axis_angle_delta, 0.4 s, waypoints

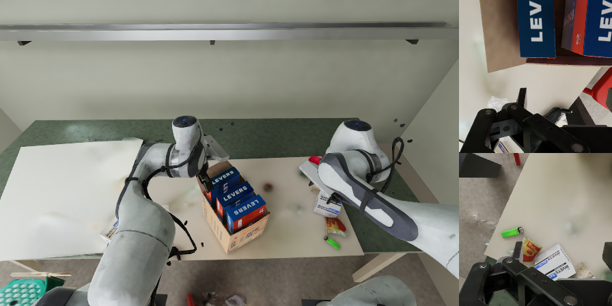R 357 -327 372, 0 2 -100, 86 51 1, 88. L 395 129 374, 10 -5 -99, -82 -58 -5, 88. Camera -124 -3 1083, 70 3 -71, 3 -100 -1

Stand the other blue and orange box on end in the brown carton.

right position: 0.0 0.0 0.0; rotation: -0.99 -0.15 0.03 0.4
left position: -1.2 1.0 -1.7; rotation: -0.19 0.68 0.71 1.8; gripper: 8.8
